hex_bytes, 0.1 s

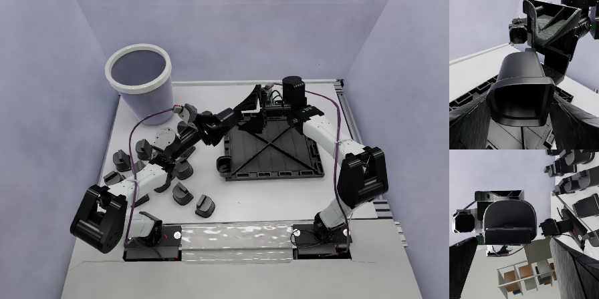R 46 666 499, -96 24 15, 21 96 -16, 85. L -16 667 483, 77 -19 61, 57 -24 -79, 61. Camera 960, 0 87 49, 100 1 0

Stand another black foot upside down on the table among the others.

7FD8038437FC7FE80A0137FE7FB802800800800C56
